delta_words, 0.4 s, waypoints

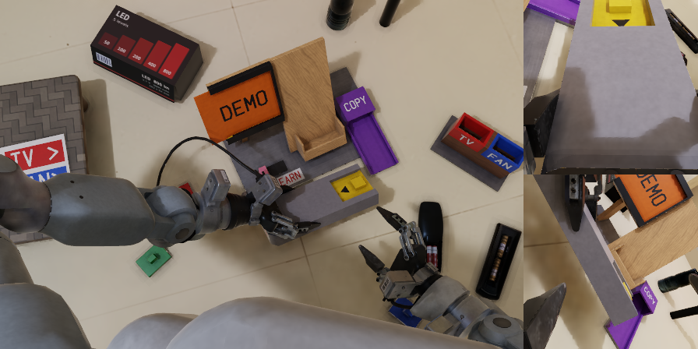R 197 1026 161, -59 37 72, 21 -78 58, 99. L 95 1099 212, 87 48 13, 37 -45 -81, 88. Camera 1190, 0 97 25, 100 0 0

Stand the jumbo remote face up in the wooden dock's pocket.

R right 2 up 22 near 6 tipaway 14 cw 3 tipleft 6 open 2 L right 30 up 50 away 20 tipnear 28 ccw 18 tipright 8 close 41
